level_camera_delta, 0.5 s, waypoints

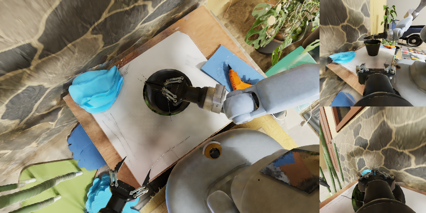R -41 843 217, -95 11 28, 29 9 95, 4. L -72 909 -37, 40 45 80, 89 0 -45, 88. Camera 1008, 0 99 16, 100 0 0

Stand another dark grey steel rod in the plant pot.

R596486509493520481518 L580518537473528524434
